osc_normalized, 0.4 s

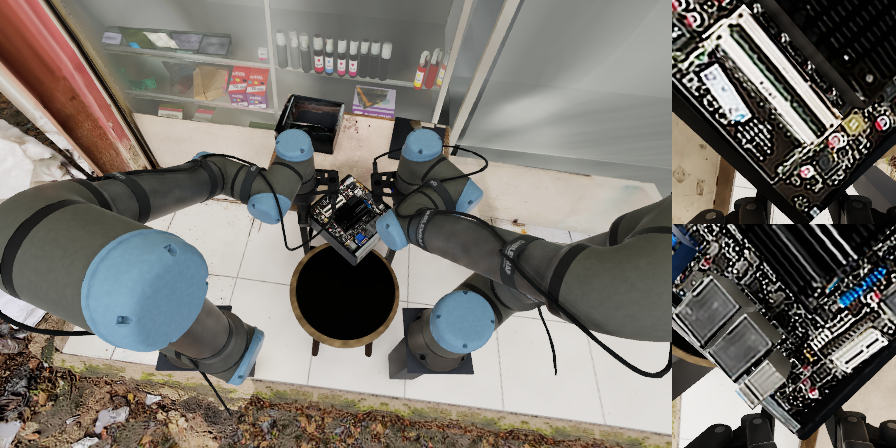R 315 -215 75, -1 4 -100, 100 3 -1, 39. L 319 32 76, 0 -5 -100, -100 -3 0, 41. Camera -173 -46 968, 47 0 -89, 1 -100 1

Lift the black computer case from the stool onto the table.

[0.018, -0.020, 0.001, 0.000, -0.004, -0.109, 0.72, 0.120, -0.022, -0.003, -0.003, 0.004, -0.111, 0.69]
